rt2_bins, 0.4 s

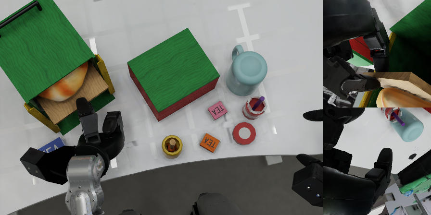R 201 -236 180, 46 48 -75, 88 -32 34, 62, tips -11 50 131, -10 123 130, -47 46 60. L 360 147 144, 96 -8 26, -26 3 97, 8, tips 4 -77 124, 4 -91 131, -43 -44 60. Camera 124 45 951, 23 -5 -97, -20 -98 0

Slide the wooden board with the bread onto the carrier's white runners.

0 128 128 128 128 128 128 98 128 128 128 128 128 128 128 128 128 143 135 127 124 132 130 255 128 128 128 128 128 128 128 128 128
